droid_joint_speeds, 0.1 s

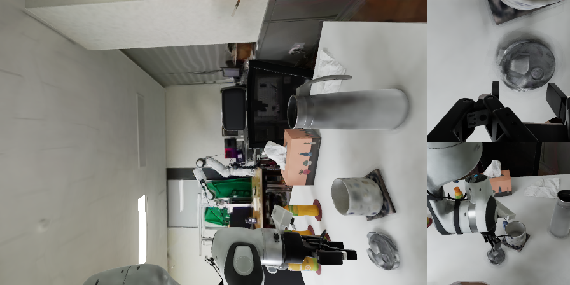R joints -24 22 11 -151 -20 169 -128, 398 -55 87, -3 1 -100, -72 -70 1, 54. Camera 102 -614 386, 81 58 7, 5 6 -100

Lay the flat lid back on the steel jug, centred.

[0.04, 0.04, -0.09, 0.01, -0.03, 0.04, 0.05, 0.36]
